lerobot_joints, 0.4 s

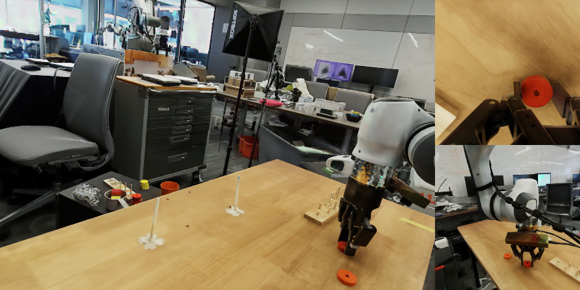R joints -33 31 21 -137 -38 163 -18, 473 -46 14, 0 0 -100, -64 76 0, 36. Camera 338 607 385, 64 -71 -29, -71 -69 14
{"j1.pos": -33.0, "j2.pos": 31.1, "j3.pos": 21.1, "j4.pos": -136.7, "j5.pos": -38.2, "j6.pos": 162.5, "j7.pos": -18.1, "grip.pos": 43}

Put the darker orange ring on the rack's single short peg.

{"j1.pos": -38.1, "j2.pos": 26.1, "j3.pos": 27.3, "j4.pos": -138.0, "j5.pos": -32.8, "j6.pos": 158.3, "j7.pos": -22.8, "grip.pos": 0}
